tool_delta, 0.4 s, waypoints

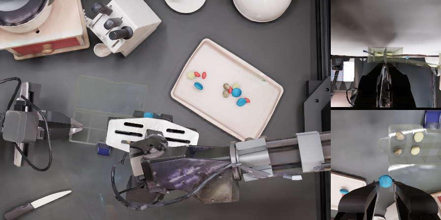R 44 632 14, -2 97 26, -99 -6 14, 18. L -95 666 -3, 90 44 -8, 9 0 100, 0. Camera 702, 12 99 4, 99 -12 0

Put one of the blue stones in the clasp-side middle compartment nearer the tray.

R554550499486485440482 L513500496500505499499
